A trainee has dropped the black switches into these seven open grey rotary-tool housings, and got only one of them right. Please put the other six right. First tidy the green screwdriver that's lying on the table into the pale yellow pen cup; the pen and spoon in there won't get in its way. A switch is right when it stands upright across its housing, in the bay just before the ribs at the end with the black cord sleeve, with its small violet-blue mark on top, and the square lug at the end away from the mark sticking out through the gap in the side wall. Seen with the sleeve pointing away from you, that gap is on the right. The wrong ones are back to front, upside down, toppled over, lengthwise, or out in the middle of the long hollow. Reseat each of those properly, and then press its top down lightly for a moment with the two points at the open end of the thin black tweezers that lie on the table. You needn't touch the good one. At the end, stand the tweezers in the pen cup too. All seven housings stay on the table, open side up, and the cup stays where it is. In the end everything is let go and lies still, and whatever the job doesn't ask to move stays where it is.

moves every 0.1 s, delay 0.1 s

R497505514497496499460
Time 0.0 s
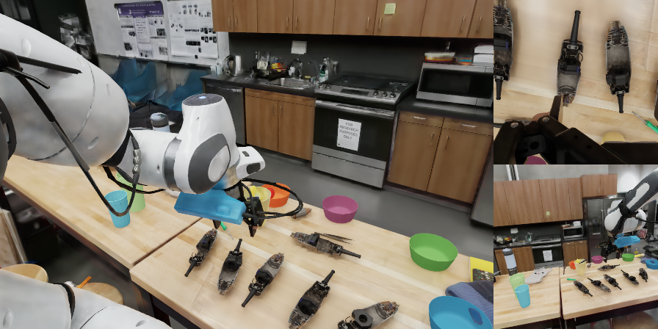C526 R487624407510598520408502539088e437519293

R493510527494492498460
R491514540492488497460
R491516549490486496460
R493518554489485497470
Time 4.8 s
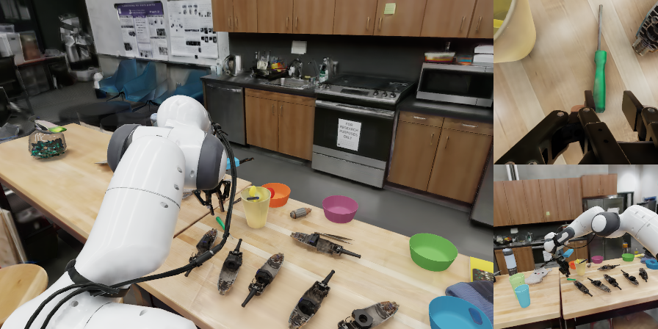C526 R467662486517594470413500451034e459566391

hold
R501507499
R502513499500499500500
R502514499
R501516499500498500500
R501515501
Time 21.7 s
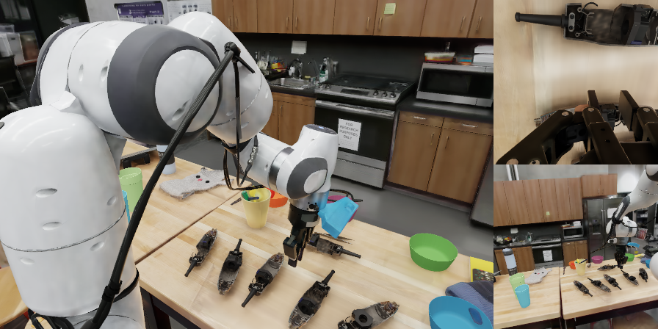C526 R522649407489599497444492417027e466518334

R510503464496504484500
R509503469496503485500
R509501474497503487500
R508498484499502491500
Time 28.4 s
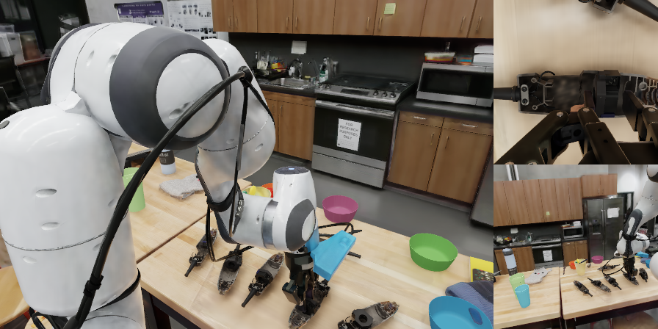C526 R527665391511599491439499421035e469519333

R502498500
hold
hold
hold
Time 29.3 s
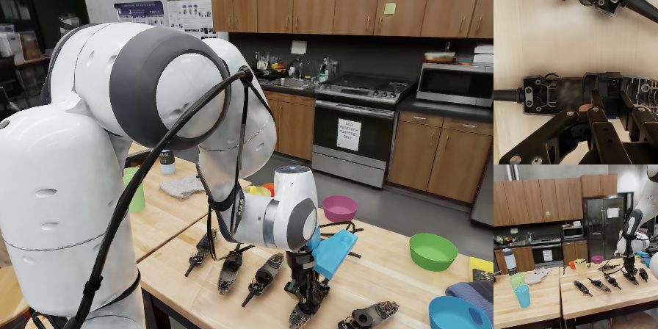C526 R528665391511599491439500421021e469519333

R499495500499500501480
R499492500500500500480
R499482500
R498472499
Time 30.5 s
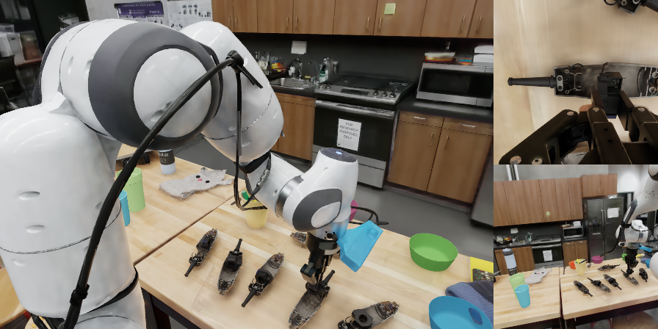C526 R533655396493600506438500422020e468518332

R502510506504499505490
R503509505504499504490
R504509505504499504490
R504506504503499503490
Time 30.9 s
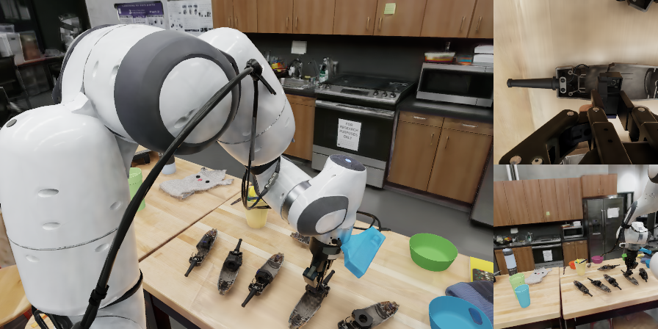C526 R533658397488599508438499421020e472519333

R504503503503499502490
R503501502
R502499501
R502499501
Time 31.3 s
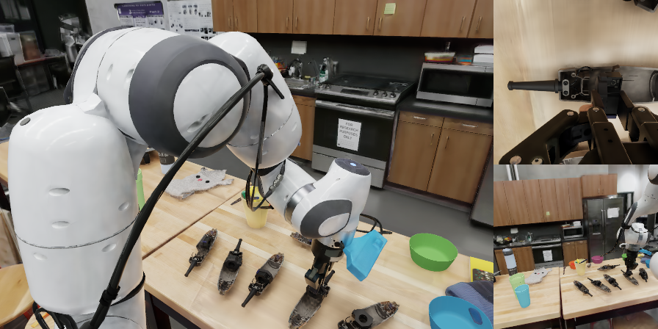C526 R533660398487599509439499421020e474520333

R502499501
hold
hold
hold
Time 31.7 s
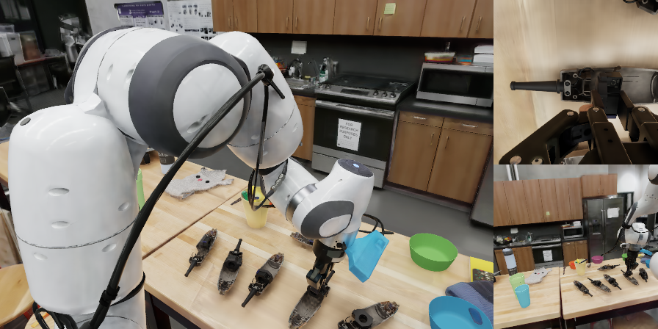C526 R534660398486598511439500421020e474520333

hold
R498500501
hold
hold
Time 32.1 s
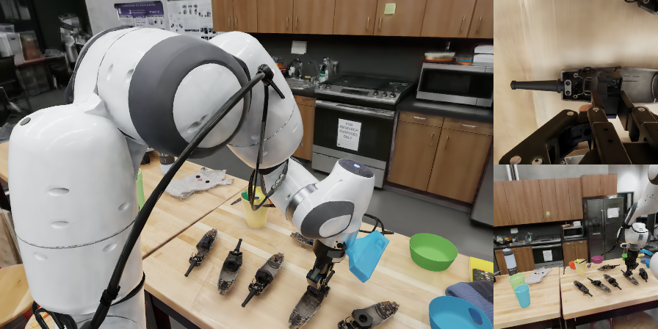C526 R534660398486598511439500421020e474520333

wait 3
R500503499
R500506499
R500509499
R500510499
R501511500
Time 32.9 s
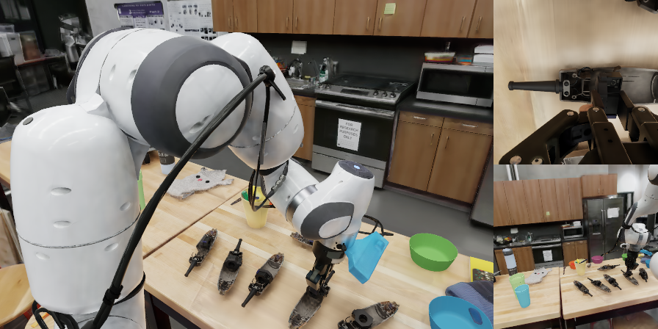C526 R534661398485598511439499421020e475520334

R502511501
R503510501
R503510501
R503508501
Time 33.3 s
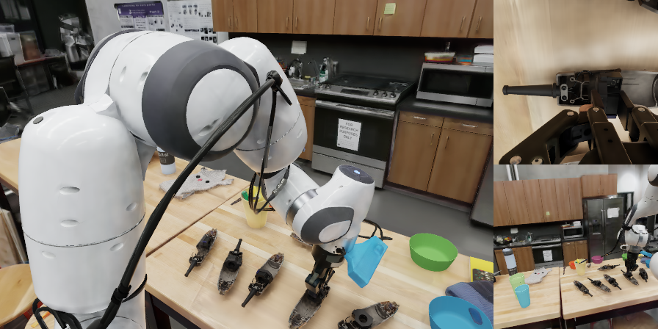C526 R533663398484598511439499421020e477521334

R503506501
R503504500
R504502500
R504502500500500497490
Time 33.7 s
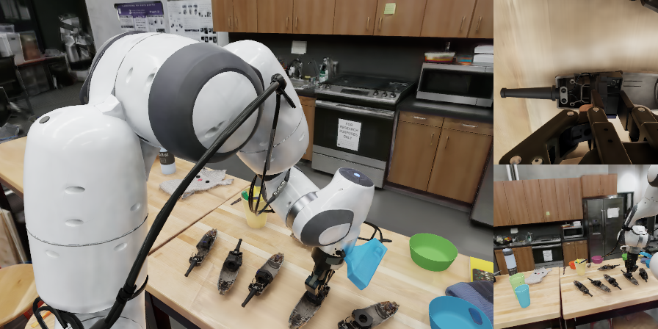C526 R533664398484598511439499421020e478522334

R503502500
R501502499
R500502498
R499501497
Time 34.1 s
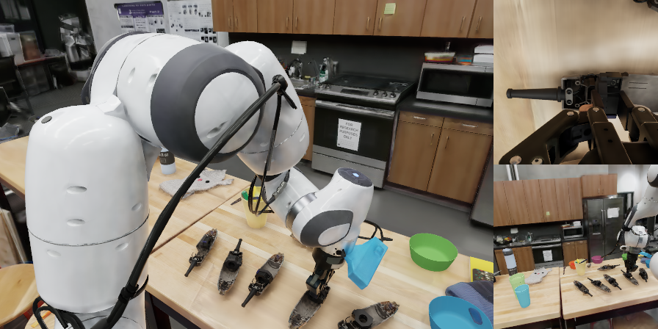C526 R534664398486598511439501421020e478522335

R499501497
R499500498
hold
hold
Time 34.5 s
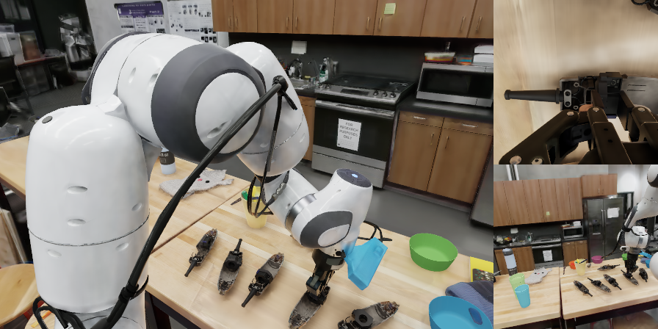C526 R534665398487598511439501420020e478522335

hold
hold
hold
hold
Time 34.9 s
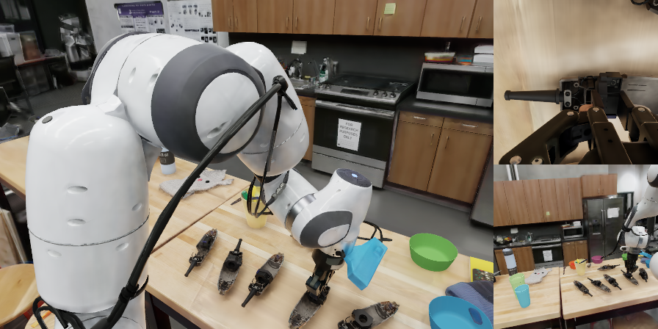C526 R534665398487599511439500421020e478522335

hold
hold
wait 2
R499499499500500500514
R499499499500500500514
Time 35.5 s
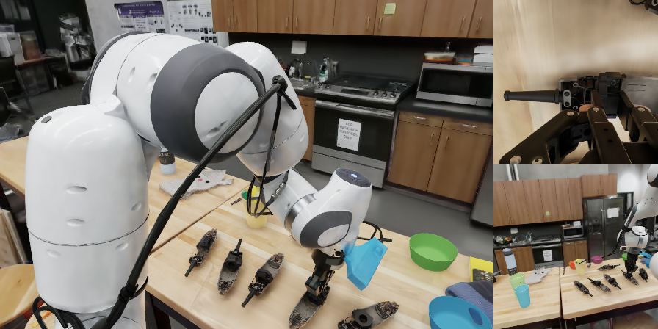C526 R534665398487599511439500421020e478522335

R500499500500500500514
R501498501500500500506
R503492502
R503487501
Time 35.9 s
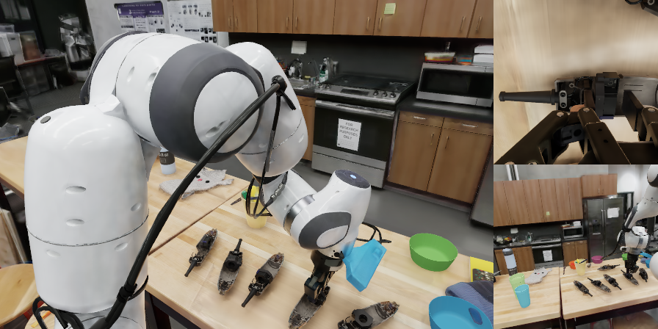C526 R533665397487599510439500421034e477521334

R504478500
R503470499
R505466495496502498500
R508464492493504495500
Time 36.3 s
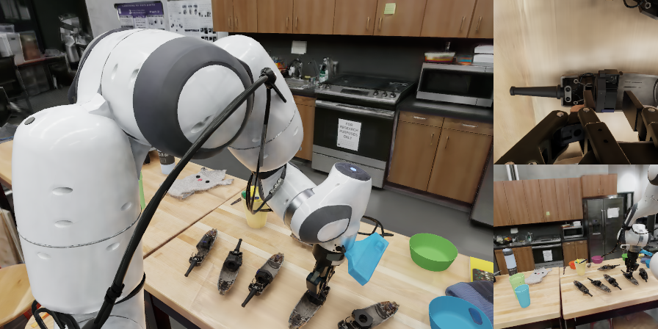C526 R535660397489599510438501421034e474520333

R512473489489507490500
R513483487487509487500
R512492486486511486500
R512498485486511485500
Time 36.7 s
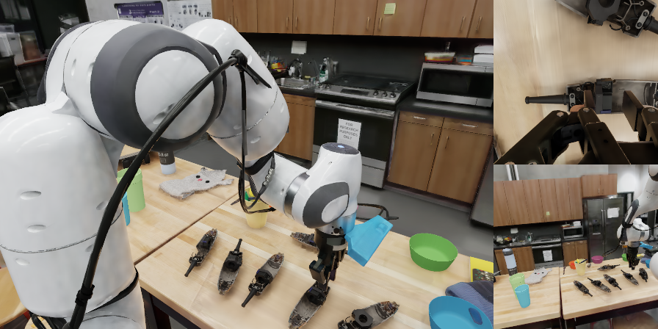C526 R540653394502600500433501425034e468518331

R514500485487511483500
R516500486487511482500
R516500486488512482500
R516500486488512482500
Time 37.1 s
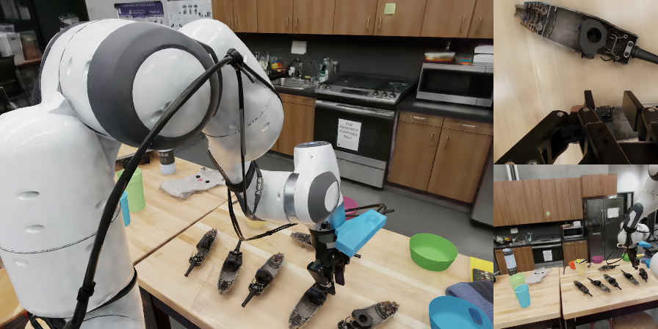C526 R544652389520597485426505432034e467518332

R517501486488512482500
R519502487489511481500
R521505488489511480500
R522506489490511481500
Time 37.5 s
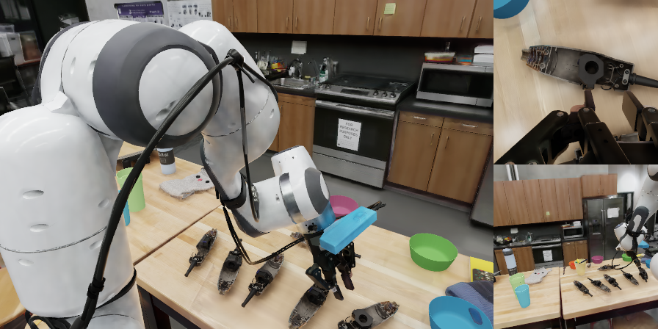C526 R548651384538588471422514439034e467518333

R518507494492509487500
R516510498495506492500
R515512500496504496500
R514513499497503497500
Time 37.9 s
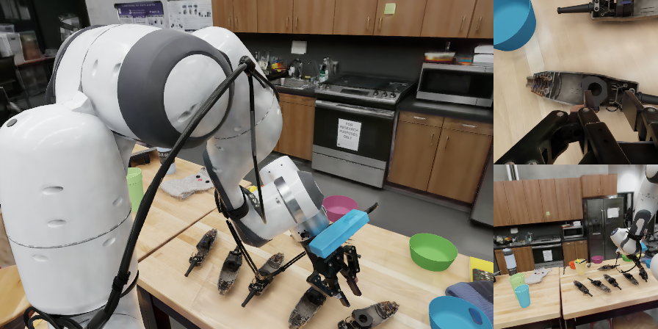C526 R551652381548580463420522444034e470519335

R513514499497503498500
R512513500497503498500
R511513500497502499500
R511513501497502499500
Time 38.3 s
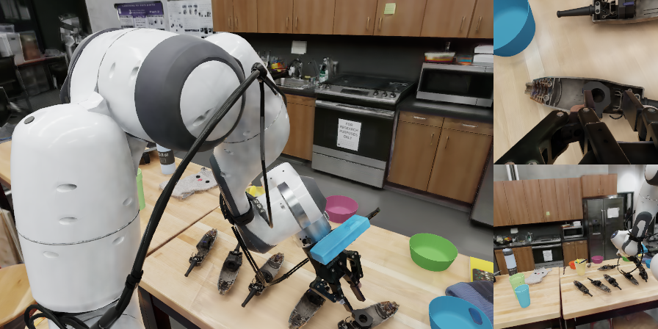C526 R553655380549578462420523445034e473520336

R510511501497502499500
R509508502498502499500
R508506503
R508504503
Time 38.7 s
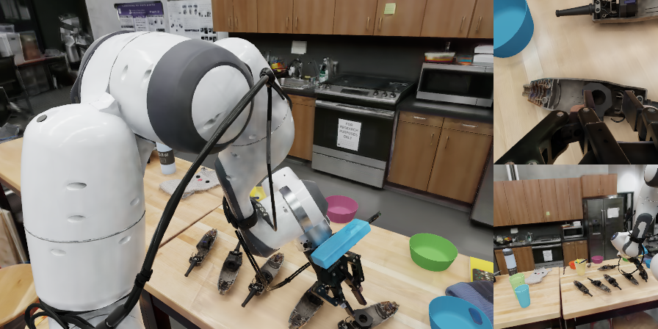C526 R553657379550578461420524445034e475521337

R508504503
R507504503
R506504503
R504504502
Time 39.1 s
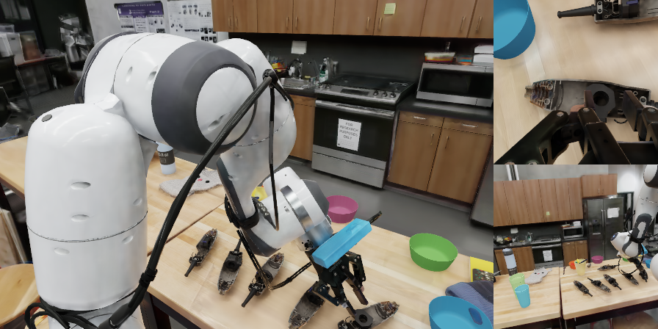C526 R554657379550577460420524445034e476522338

R502502501
hold
hold
R499498499
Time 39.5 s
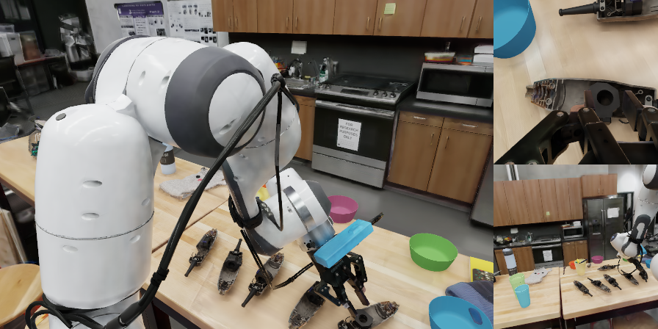C526 R555658380549577459419523446034e478523339

R499498499
R499498499
R499498499
R499498499
R499498499
R499498499
R499498499
R499498499
R499498499
R499498499
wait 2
R498500498
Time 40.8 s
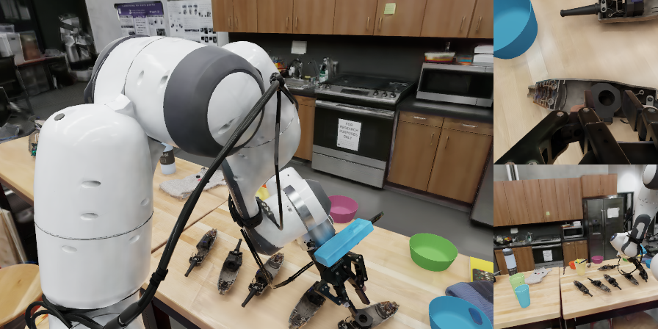C526 R556658380550577459419523446034e478523339

R498501499
R499501499
hold
hold
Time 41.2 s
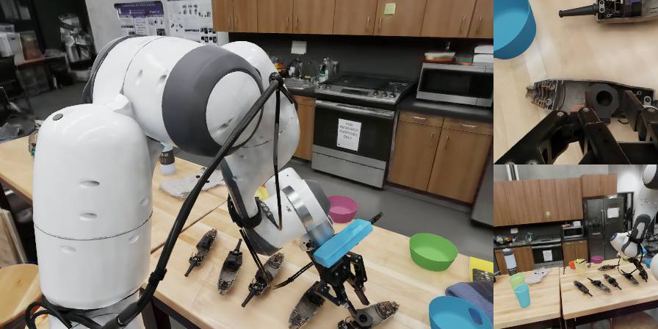C526 R555658380549577459419523446034e477523338

hold
R501503499500498500512
R502507498500497500512
R504511498500497500509
R504513498
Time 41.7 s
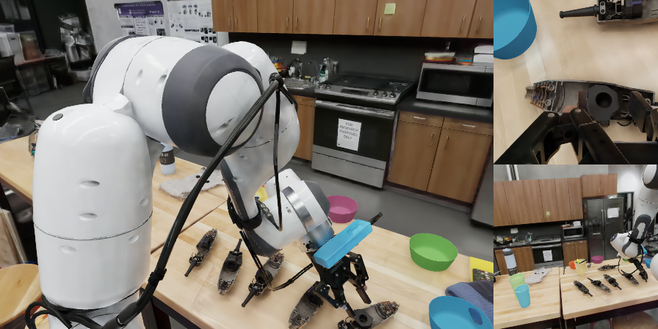C526 R555658379551576459420523444046e477523338

R504514500
R504516502
R504518503503499502500
R505519503503499502500
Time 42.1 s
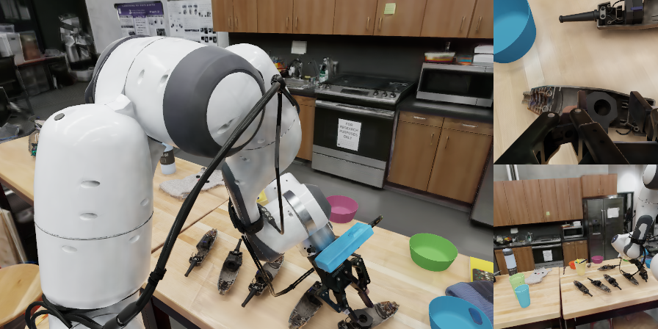C526 R556659377552575459421523443046e478523339

R505519503503500502500
R504517503503500502500
R504514505502500502500
R504512506
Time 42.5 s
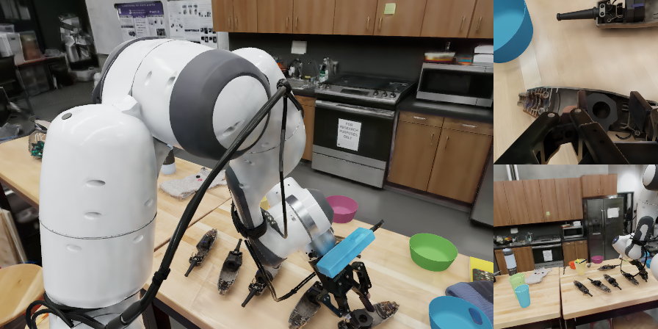C526 R557661376551575459421523443046e479524339

R504510507
R504510507
R504510507
R504509506
R504507505
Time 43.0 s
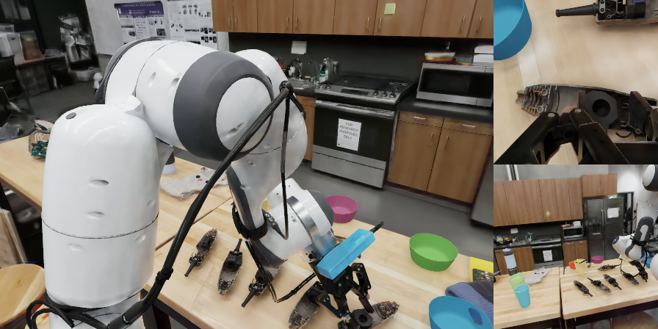C526 R557663377551576460421523443046e480524339

R503505503
R502502501
hold
hold
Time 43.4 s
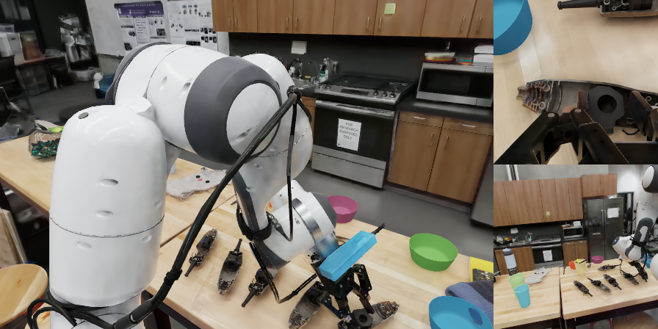C526 R558665378550577460421523443046e482525340

R500498499
R499498499
R499498500
R499498500
R499498500
R499498500
R499498500
R499498500
R499498500
R499498500
R499498499
R499498499
R499499499
R499499498
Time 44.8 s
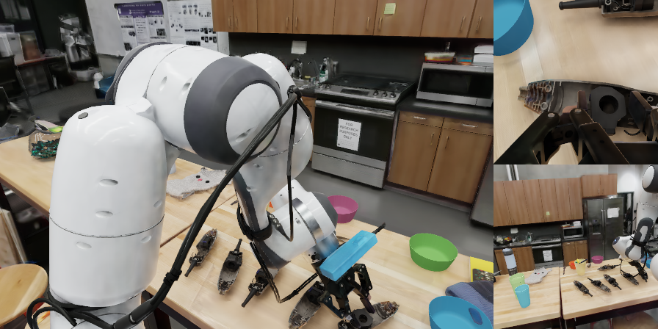C526 R558664378550577461421523443046e482525340

R499500498
R499500498
R499500498500500500460
R499500498500500500460
R499499499500500500460
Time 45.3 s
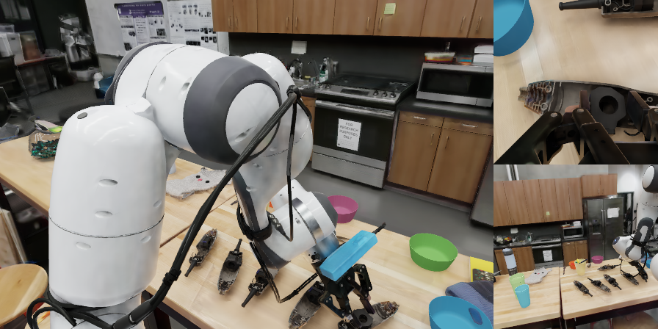C526 R558664378550577461421523443038e482525340

R499499500500500500468
R499495500500500500468
R500491500500500500468
R500480501501500501490
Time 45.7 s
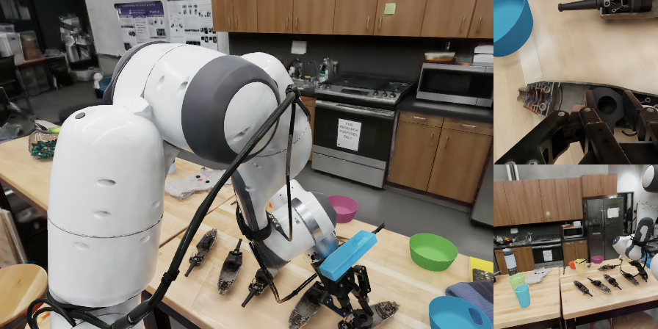C526 R558664378551577461421523443033e481525340

R499470501
R498472506507502508490
R498478510512503514490
R499487513516503518490
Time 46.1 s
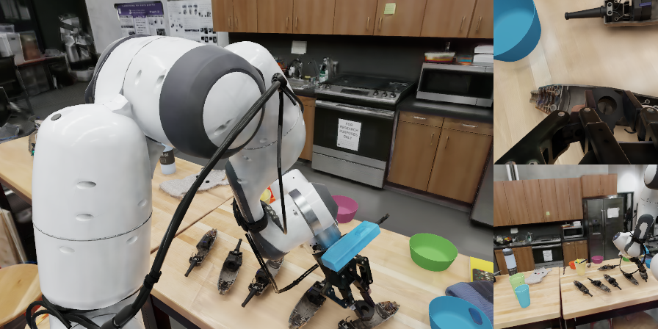C526 R558657379548579463420524446033e477522337

R500494514517503519490
R500500516517503520490
R500502518517504521490
R501503521518504521490
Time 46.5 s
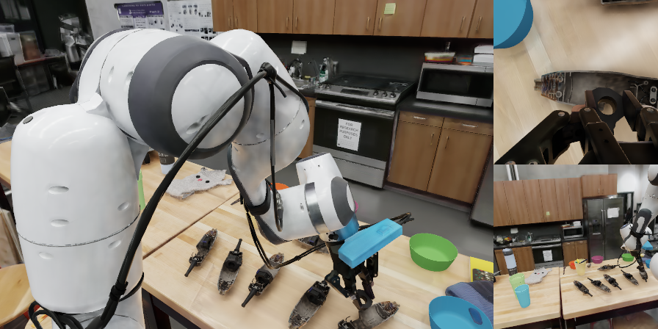C526 R558655382530592476413517453033e475520333

R503502524518503521490
R504504526519503520490
R505507527520503519490
R506511528522503516490
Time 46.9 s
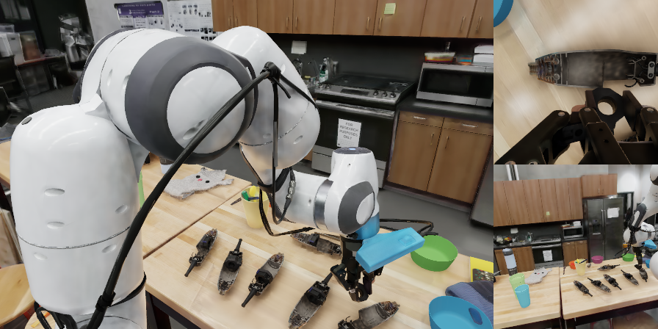C526 R557654386511599493408507461033e476520331

R506513528524502514490
R506513528526502512490
R506513528527502510490
R507512527527503509490
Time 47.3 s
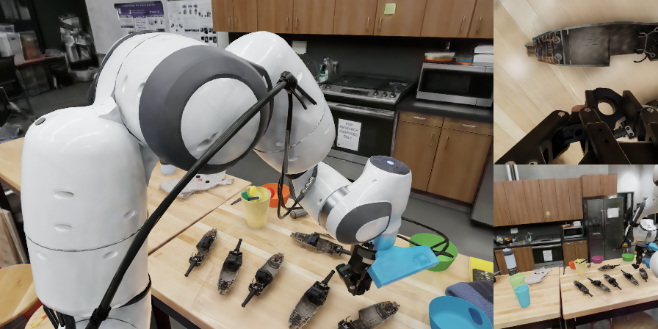C526 R557655392498599516406503466033e480522330

R506511527527503509490
R506510527527503509490
R507509528528503509490
R508509530529502509490
